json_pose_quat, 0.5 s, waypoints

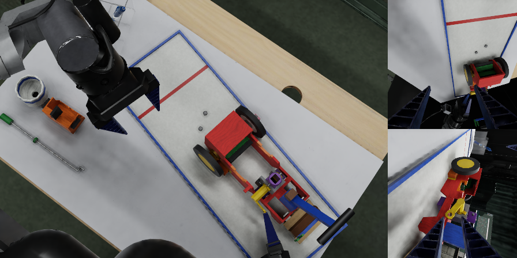R 306 -68 67, 60 74 -31, 6 34 94, 31. L 308 248 163, 1 -38 -93, 94 -31 14, 77. Camera 146 -2 1197, 19 14 -97, 59 -81 0
{"right": {"position": [0.306, -0.068, 0.067], "rotation": [0.241, 0.207, 0.781, 0.537], "gripper": 0.031}, "left": {"position": [0.308, 0.248, 0.163], "rotation": [0.161, 0.803, 0.564, -0.107], "gripper": 0.077}}

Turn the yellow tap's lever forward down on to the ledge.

{"right": {"rotation": [0.241, 0.207, 0.782, 0.536], "gripper": 0.032}, "left": {"position": [0.248, 0.429, 0.135], "rotation": [0.134, 0.597, 0.785, -0.093], "gripper": 0.078}}
